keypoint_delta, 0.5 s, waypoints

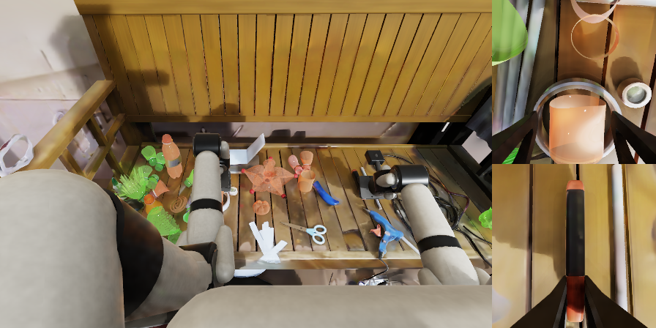R 378 628 488, 0 85 53, 100 0 0, 14. L -105 616 481, -2 97 24, 100 1 7, 64. Base. Camera 657, 0 72 70, 100 0 0

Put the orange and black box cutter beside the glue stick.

R501508499506500501493500501 L498512499480500499521500502 B500500500
